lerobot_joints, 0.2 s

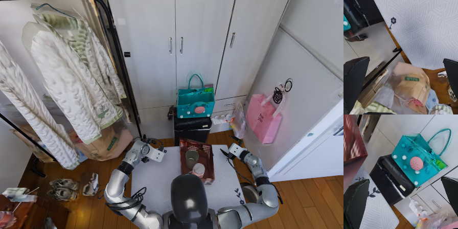R joints -35 -79 25 20 44 -19 35, 378 -254 198, 81 51 -30, 59 -60 54, 81. L joints -125 76 -102 5 -22 -1 -66, 346 154 210, 33 -22 -92, -79 47 -40, 81. Camera -104 70 1063, 63 -3 -77, -6 -100 -1
{"right_j1.pos": -34.9, "right_j2.pos": -78.5, "right_j3.pos": 25.4, "right_j4.pos": 19.7, "right_j5.pos": 44.0, "right_j6.pos": -19.3, "right_j7.pos": 34.8, "right_grip.pos": 99, "left_j1.pos": -124.8, "left_j2.pos": 75.9, "left_j3.pos": -102.0, "left_j4.pos": 5.0, "left_j5.pos": -21.9, "left_j6.pos": -1.0, "left_j7.pos": -66.1, "left_grip.pos": 99}

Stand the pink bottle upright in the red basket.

{"right_j1.pos": -34.9, "right_j2.pos": -78.5, "right_j3.pos": 25.4, "right_j4.pos": 19.7, "right_j5.pos": 44.0, "right_j6.pos": -19.3, "right_j7.pos": 34.8, "right_grip.pos": 100, "left_j1.pos": -123.1, "left_j2.pos": 83.3, "left_j3.pos": -103.1, "left_j4.pos": 0.8, "left_j5.pos": -20.3, "left_j6.pos": 0.2, "left_j7.pos": -60.4, "left_grip.pos": 99}
